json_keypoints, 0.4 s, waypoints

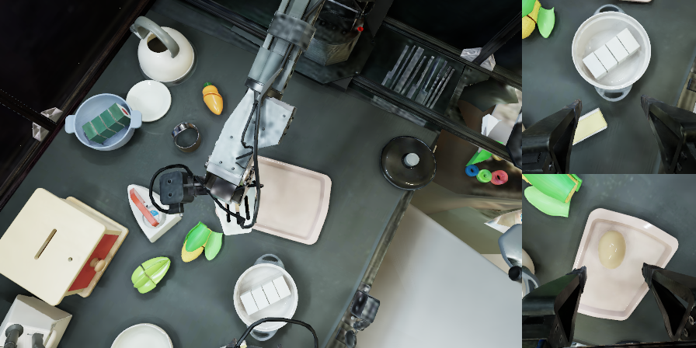R -16 -61 83, 3 1 -100, 58 -82 1, 62. L -168 147 99, 20 -50 -85, -93 -37 0, 68. Camera -101 10 698, 11 -20 -97, -87 -49 0
{"right": {"points": [-18.7, -61.5, 203.4, -39.2, -27.4, 83.0, 7.8, -94.1, 83.8]}, "left": {"points": [-192.0, 206.9, 200.7, -209.2, 130.9, 99.4, -127.2, 163.9, 99.2]}}

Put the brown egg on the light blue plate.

{"right": {"points": [-18.2, -63.0, 145.1, -36.9, -27.9, 24.7, 6.7, -97.3, 25.6]}, "left": {"points": [-192.1, 207.5, 203.1, -209.4, 130.9, 102.2, -127.5, 164.0, 101.7]}}
